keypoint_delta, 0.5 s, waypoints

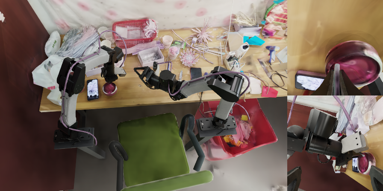R -32 837 524, -83 14 53, 24 96 13, 89. L -215 976 553, -15 98 -11, 46 -3 -89, 7. Camera 1040, -1 91 42, 100 1 0

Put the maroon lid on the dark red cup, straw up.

R500500500499495499501504501 L406366492484501527515501520
